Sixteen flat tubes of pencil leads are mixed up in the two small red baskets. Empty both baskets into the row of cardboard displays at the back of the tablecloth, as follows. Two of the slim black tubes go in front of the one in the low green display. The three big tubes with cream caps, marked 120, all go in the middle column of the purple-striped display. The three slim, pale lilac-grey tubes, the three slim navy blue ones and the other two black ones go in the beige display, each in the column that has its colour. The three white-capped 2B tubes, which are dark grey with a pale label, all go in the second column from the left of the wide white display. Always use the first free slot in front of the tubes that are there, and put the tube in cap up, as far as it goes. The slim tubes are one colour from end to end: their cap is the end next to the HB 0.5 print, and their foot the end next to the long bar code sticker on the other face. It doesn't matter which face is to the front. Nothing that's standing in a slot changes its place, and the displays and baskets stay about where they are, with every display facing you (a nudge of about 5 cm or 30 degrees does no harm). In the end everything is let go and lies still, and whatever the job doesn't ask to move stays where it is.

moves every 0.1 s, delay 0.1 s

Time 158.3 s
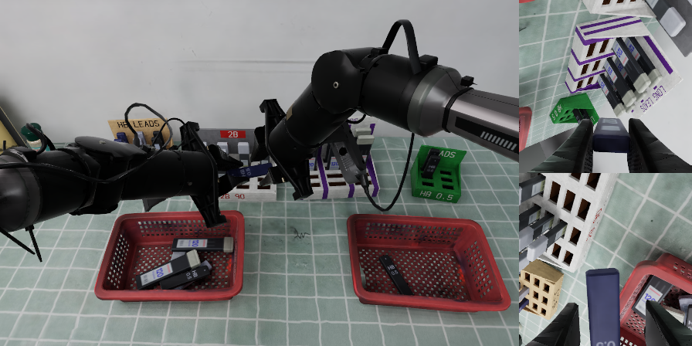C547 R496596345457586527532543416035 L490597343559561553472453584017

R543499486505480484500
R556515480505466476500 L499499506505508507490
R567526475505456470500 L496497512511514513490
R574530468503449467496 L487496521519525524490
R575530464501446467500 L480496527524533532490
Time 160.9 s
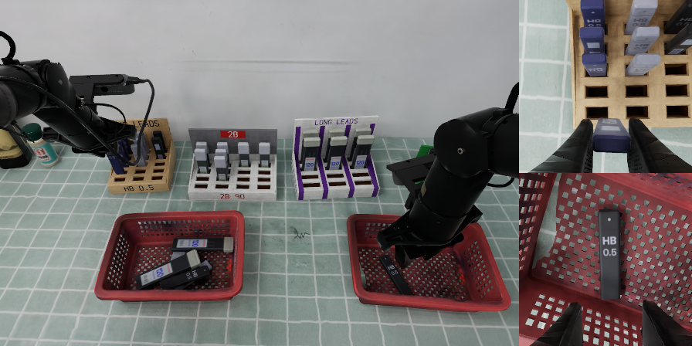C547 R552617315502600498595499530031 L427611369497590543600502502017

hold
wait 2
R498504500500502498500 L499499501
R496507499500503497500 L498500501498500500490
R496517499500503497500 L496502508
R497525500 L494504514496499500490
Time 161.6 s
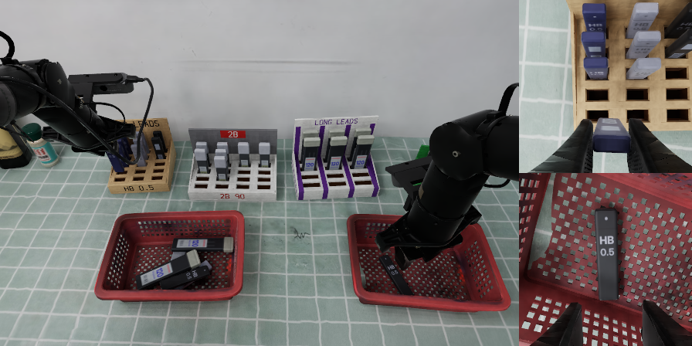C547 R553619315504600497596497529031 L427610370497590543600502503017

R500532502 L493506514496499500490
R502536503 L494507510496500500490
R502531503 L496509506498500501490
R501526503 L498510504500500501490
R500518503 L501509502500500499490
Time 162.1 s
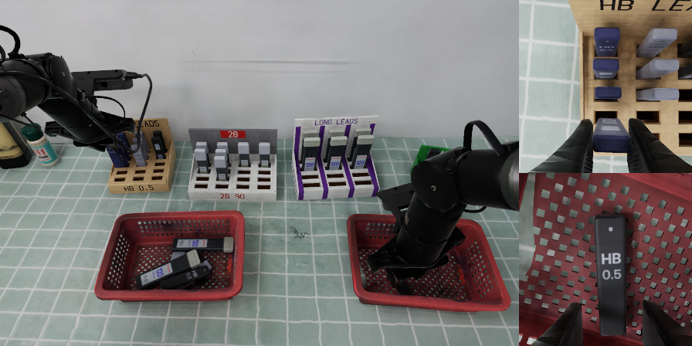C547 R553632314505600497595496529031 L425613375497591541600501504017

R500514503 L504508502501499498490
R500510502 L501506500500500500490
R500507502 L498505499499501502490
R500503501 L498503499
R500501501501499500500 L499502499
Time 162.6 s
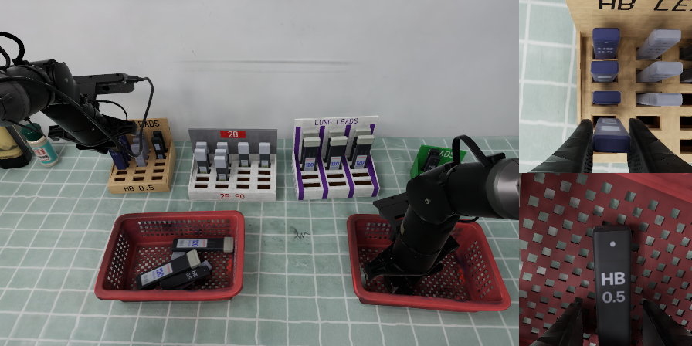C547 R553636314505600497595496530031 L425615376497591542600501505017

R500501501501499500468
R500501501501500500468
R500501501501500500483
R500501501500500500483
R500501500500500500483
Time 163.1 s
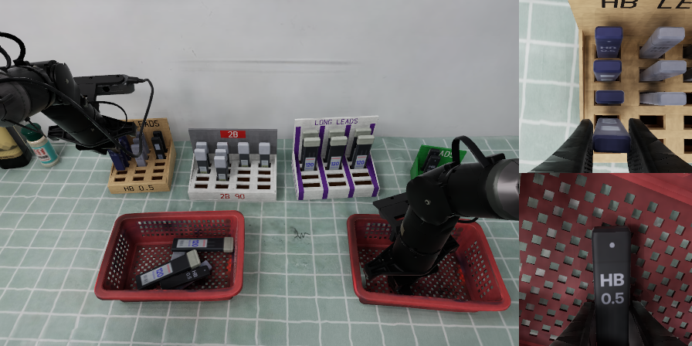C547 R553637315505600498595496530017 L425615376497591541600502505017

R500498501501501501490 L500501500
R499496502502503501490
R498490500500502501490 L500502500
R496484498499502502490 L500504500
R497470497 L500506500
